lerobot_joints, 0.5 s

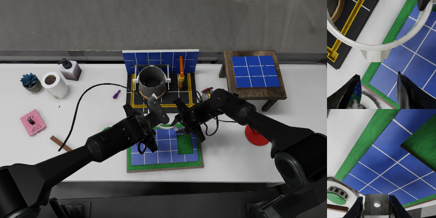R joints 25 101 -60 44 47 48, 274 -44 105, -3 56 -83, -80 -51 -32, 22. L joints -53 92 -62 20 46 -3, 267 60 149, 41 -8 -91, -79 -52 -31, 35. Camera 3 5 849, 42 -1 -91, -2 -100 0
{"right_j1.pos": 24.9, "right_j2.pos": 101.2, "right_j3.pos": -60.5, "right_j4.pos": 44.1, "right_j5.pos": 47.4, "right_j6.pos": 48.2, "right_grip.pos": 22, "left_j1.pos": -53.1, "left_j2.pos": 92.3, "left_j3.pos": -61.5, "left_j4.pos": 19.6, "left_j5.pos": 45.7, "left_j6.pos": -3.4, "left_grip.pos": 37}

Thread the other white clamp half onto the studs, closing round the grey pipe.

{"right_j1.pos": 24.9, "right_j2.pos": 101.2, "right_j3.pos": -60.5, "right_j4.pos": 44.1, "right_j5.pos": 47.4, "right_j6.pos": 48.2, "right_grip.pos": 0, "left_j1.pos": -51.7, "left_j2.pos": 95.0, "left_j3.pos": -60.0, "left_j4.pos": 21.0, "left_j5.pos": 40.1, "left_j6.pos": -4.7, "left_grip.pos": 37}
